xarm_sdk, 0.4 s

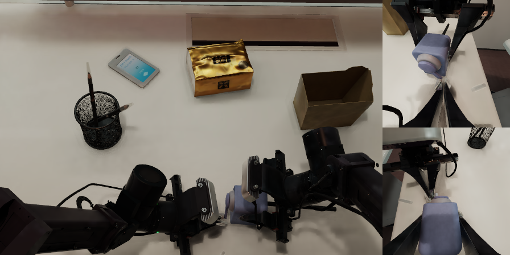R 337 -115 54, 0 72 -69, 100 -3 -3, 57. L 306 -55 26, 15 -86 -49, -98 -19 2, 5. Camera 27 4 866, 50 0 -87, 5 -100 3
right.set_servo_cartesian([337.1, -114.8, 53.9, -177.6, -46.2, 86.5])
right.set_gripper_position(553)
left.set_servo_cartesian([305.8, -54.9, 26.1, 177.5, -60.9, -77.1])
left.set_gripper_position(50)

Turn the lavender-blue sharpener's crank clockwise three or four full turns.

right.set_servo_cartesian([337.0, -114.6, 53.9, -177.6, -46.2, 86.5])
right.set_gripper_position(432)
left.set_servo_cartesian([315.3, -54.9, 19.6, 177.8, -61.0, -77.5])
left.set_gripper_position(44)
